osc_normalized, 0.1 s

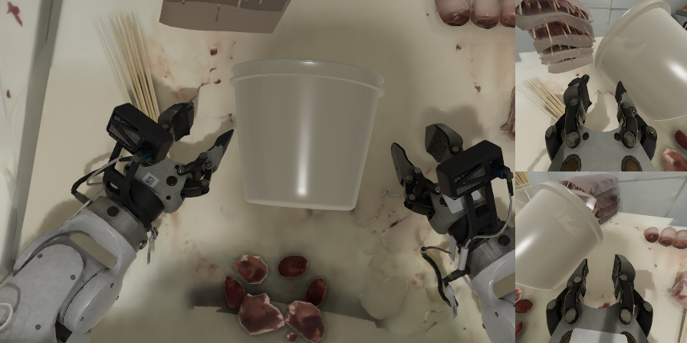R 462 -130 80, 82 55 -17, 54 -83 -11, 45. L 463 116 78, 82 -54 -17, -53 -84 11, 44. Camera 187 36 995, 24 2 -97, 8 -100 0

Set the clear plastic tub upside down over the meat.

[-0.007, 0.004, -0.016, 0.000, 0.000, 0.000, 0.25, -0.004, -0.001, -0.010, 0.000, 0.000, 0.000, 0.26]
